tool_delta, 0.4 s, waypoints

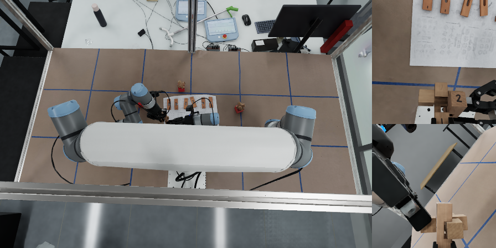R -122 1393 454, -97 24 -2, 18 77 61, 18. L -163 1353 462, 31 92 -23, 95 -28 13, 18. Camera 1635, -1 95 30, 100 1 0

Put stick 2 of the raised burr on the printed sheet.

R505499480500500500482 L500500500500500500482
